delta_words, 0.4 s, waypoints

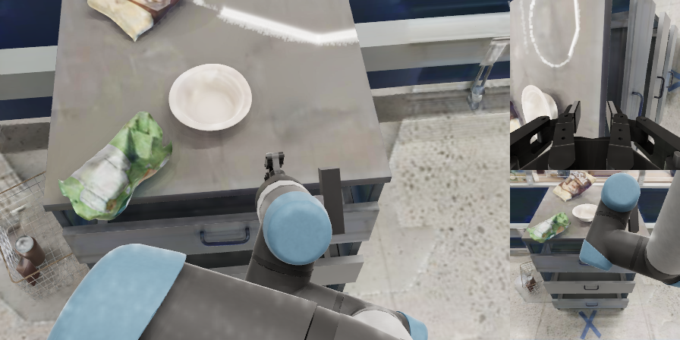R 30 844 461, -7 79 61, 10 62 -78, 32. Camera 929, 0 86 51, 100 0 0

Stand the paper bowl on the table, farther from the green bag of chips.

R left 96 down 11 away 135 tipnear 3 ccw 1 open 1
